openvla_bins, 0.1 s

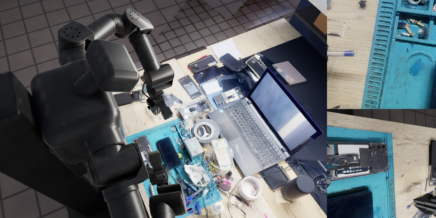R -46 254 1163, -24 -23 95, 95 -28 17, 32. L -38 14 1364, 1 49 87, -86 45 -24, 7. Camera 1231, 0 -50 -87

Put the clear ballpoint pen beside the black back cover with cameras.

135 136 113 125 132 133 80 108 131 125 128 130 130 0
